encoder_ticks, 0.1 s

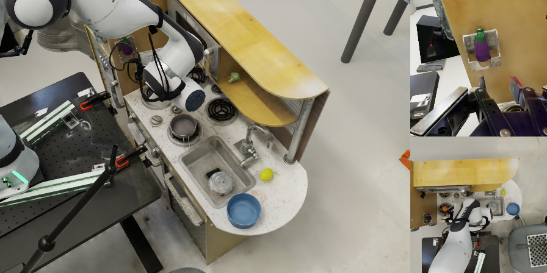R joints 7 34 -19 -121 73 96 35, 499 123 337, -5 92 -39, 98 -3 -18, 38. Camera 191 -794 1363, 28 46 -84, 86 -51 0
2123,2440,1829,676,2879,3144,2443,38

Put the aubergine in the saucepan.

2141,2386,1840,612,2909,3165,2383,38
